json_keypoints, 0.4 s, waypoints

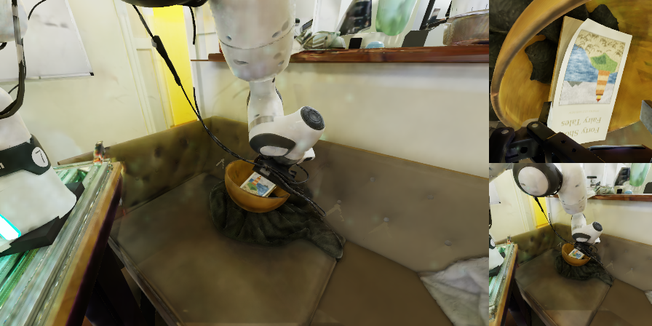R 583 159 202, -1 58 -81, -68 59 43, 88. Camera 285 -410 609, 29 83 -48, 94 -34 -2
{"arm": {"points": [583.7, 89.1, 299.1, 619.3, 127.0, 178.2, 546.1, 191.0, 224.8]}}

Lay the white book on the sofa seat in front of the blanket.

{"arm": {"points": [584.9, 89.7, 284.9, 621.1, 126.5, 163.9, 546.8, 190.1, 209.0]}}
